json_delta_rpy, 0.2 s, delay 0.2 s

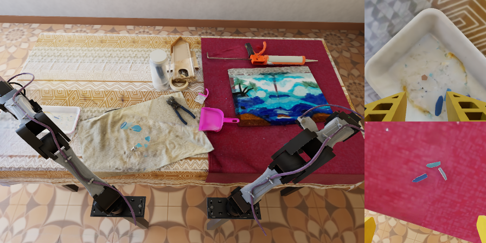R 238 -514 118, 23 9 -97, 35 -94 0, 93. L 380 671 81, 30 34 -89, 73 -68 -2, 33. Camera -148 -16 955, 50 0 -87, 1 -100 1

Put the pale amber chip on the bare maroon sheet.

{"left": {"position": {"x": 0.2, "y": -0.3, "z": -6.0}, "rotation": {"roll": -0.2, "pitch": 0.0, "yaw": 0.0}, "grip": 0.34}}
